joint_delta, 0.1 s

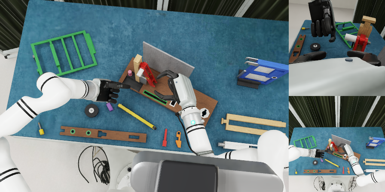R joints 68 -86 9 -115 -25 82 9, 435 -6 231, 10 93 -36, 99 -7 11, 38, tips -9 72 133, -8 131 139, -15 90 84, -33 89 79, -52 94 76. L joints -47 -77 -62 -82 -95 61 66, 424 92 200, 15 -98 -12, 23 16 -96, 24, tips -7 69 135, -5 117 141, 6 84 87, 23 85 82, 42 91 79. Camera 202 15 1118, 21 2 -98, 10 -99 0

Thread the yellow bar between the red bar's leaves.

R504625472479434360547499t500500500i500500500r500500500 L510507525437574466503507t500500500i500500500
